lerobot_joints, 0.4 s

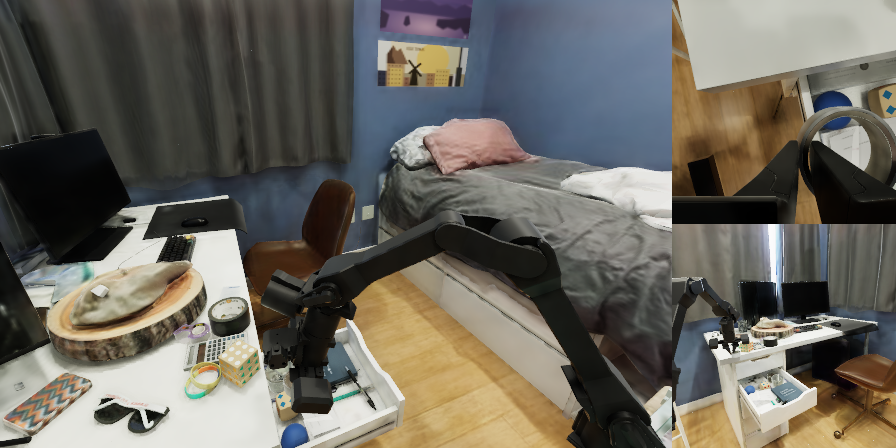R joints 48 126 92 -38 -8 -25, 372 -305 44, 31 -10 -95, -28 -96 1, 4. Camera 474 79 537, -40 -83 -39, -90 44 -2
{"j1.pos": 47.9, "j2.pos": 125.9, "j3.pos": 91.7, "j4.pos": -38.5, "j5.pos": -7.6, "j6.pos": -24.6, "grip.pos": 5}

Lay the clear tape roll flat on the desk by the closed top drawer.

{"j1.pos": 57.4, "j2.pos": 137.4, "j3.pos": 120.7, "j4.pos": -55.2, "j5.pos": -3.1, "j6.pos": -9.1, "grip.pos": 0}
